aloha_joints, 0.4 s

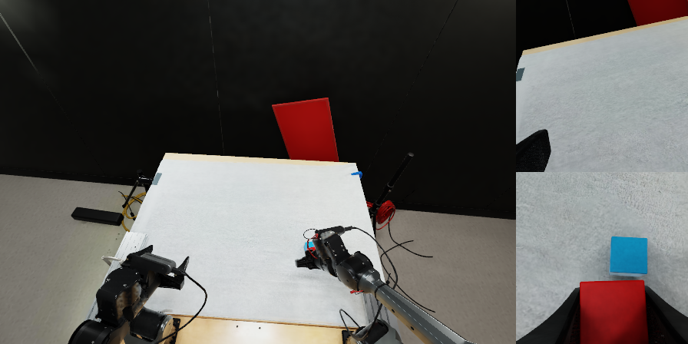R joints 34 56 -26 32 8 0, 226 -157 95, 53 15 -84, 28 -96 0, 37. L joints -11 -2 -27 60 -1 -6, 142 255 208, 88 -19 -43, -22 -97 -2, 100. Camera -121 18 880, 65 2 -76, 6 -100 3
[-0.198, -0.036, -0.463, 1.044, -0.009, -0.100, 1.00, 0.586, 0.985, -0.453, 0.552, 0.145, 0.007, 0.37]

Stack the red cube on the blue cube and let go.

[-0.198, -0.036, -0.463, 1.044, -0.009, -0.100, 1.00, 0.553, 0.953, -0.434, 0.575, 0.172, 0.034, 0.25]
